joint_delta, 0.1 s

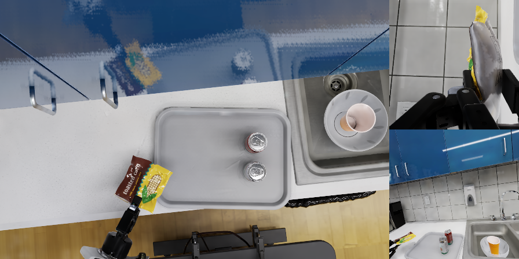R joints 66 38 5 -135 -81 81 78, 371 236 103, 85 -52 8, 5 -7 -100, 30. Camera 421 71 1372, 10 -1 -99, -11 -99 0

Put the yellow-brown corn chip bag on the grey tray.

R434442462428451587531501
